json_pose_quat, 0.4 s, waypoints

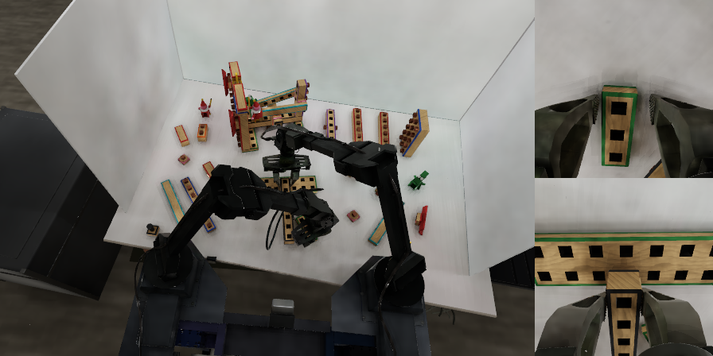R 328 1 54, -23 -3 -97, 11 -99 0, 31. L 155 -92 17, 0 1 -100, -56 83 1, 47. Camera -197 31 996, 50 3 -87, 7 -100 1
{"right": {"position": [0.328, 0.001, 0.054], "rotation": [0.007, 0.991, 0.055, -0.118], "gripper": 0.031}, "left": {"position": [0.155, -0.092, 0.017], "rotation": [0.002, -0.292, 0.956, 0.004], "gripper": 0.047}}

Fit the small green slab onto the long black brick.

{"right": {"gripper": 0.000}, "left": {"rotation": [0.002, -0.292, 0.956, 0.003], "gripper": 0.002}}
